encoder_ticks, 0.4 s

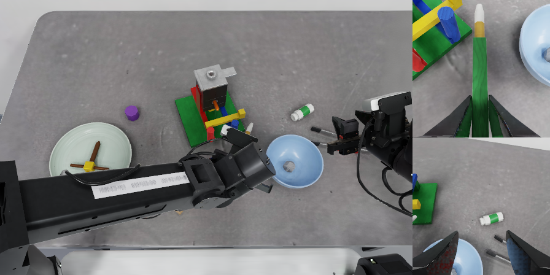R joints 5 44 42 -29 -10 -5, 287 -261 220, 79 20 -57, 25 -97 0, 45. L joints -66 102 69 -26 -25 -34, 245 -52 101, 57 -24 -79, -41 -91 -2, 14. Camera -9 14 713, 46 -1 -89, -1 -100 0
2100,2552,2524,1715,1935,1989,45,1297,3204,2827,1754,1765,1662,14

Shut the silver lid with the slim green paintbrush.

2100,2552,2524,1715,1935,1989,46,1288,3262,2746,1919,1796,1704,0
